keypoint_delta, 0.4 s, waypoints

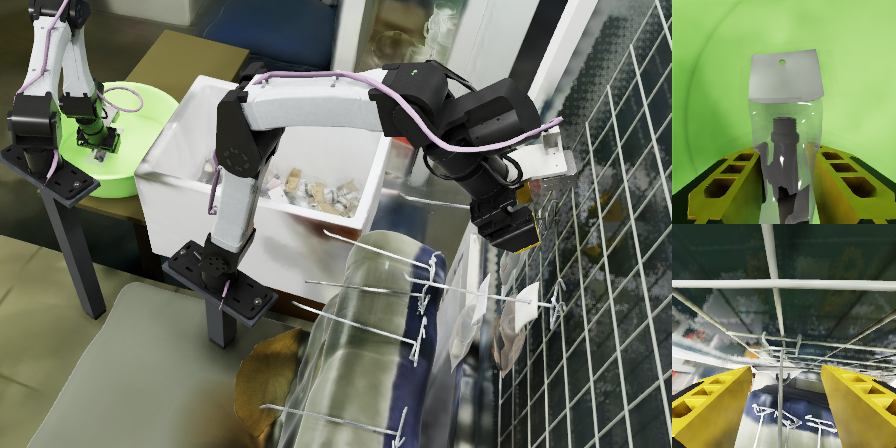R 324 586 533, 77 63 -5, -6 0 -100, 69. L -502 1243 1266, -1 93 37, 99 5 -11, 37. Camera 1300, 9 76 64, 99 -12 0

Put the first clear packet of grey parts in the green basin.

R514507500495507491493507502 L501508497525501497485500505
